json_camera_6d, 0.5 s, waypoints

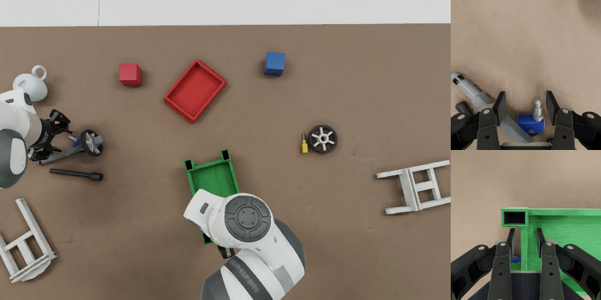R -22 200 772, -16 30 94, -27 -93 25, 32. L -458 -28 863, 0 11 99, 49 -87 10, 56. Camera 873, 0 -12 -99
{"right": {"position": [-0.022, 0.200, 0.772], "rotation": [-0.951, 0.209, -0.228, -0.265, -0.931, 0.250], "gripper": 0.032}, "left": {"position": [-0.458, -0.028, 0.863], "rotation": [-0.874, -0.483, 0.057, 0.486, -0.869, 0.097], "gripper": 0.056}}

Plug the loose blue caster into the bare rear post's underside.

{"right": {"position": [-0.020, 0.203, 0.775], "rotation": [-0.949, 0.218, -0.227, -0.268, -0.938, 0.220], "gripper": 0.032}, "left": {"position": [-0.432, -0.017, 0.867], "rotation": [-0.869, -0.490, 0.063, 0.494, -0.864, 0.095], "gripper": 0.056}}
